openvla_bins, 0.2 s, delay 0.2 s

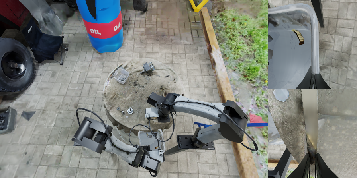R 160 174 853, -2 48 88, -3 -88 48, 11. L 93 378 824, 39 23 89, 8 95 -29, 2. Camera 891, -1 -48 -88

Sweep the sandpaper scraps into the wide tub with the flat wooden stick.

128 109 141 127 129 131 0 128 128 128 128 128 128 0
